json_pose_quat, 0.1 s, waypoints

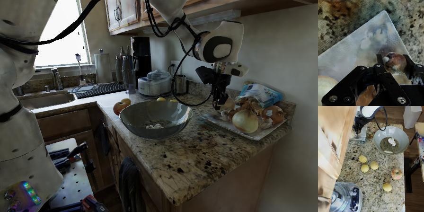R 711 -67 82, 12 17 -98, 55 81 21, 36. Camera 112 -474 348, 52 77 -36, 82 -57 -3
{"arm": {"position": [0.711, -0.067, 0.082], "rotation": [0.030, 0.292, 0.951, 0.100], "gripper": 0.036}}

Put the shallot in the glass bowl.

{"arm": {"position": [0.653, -0.054, 0.103], "rotation": [0.088, 0.255, 0.960, 0.080], "gripper": 0.000}}
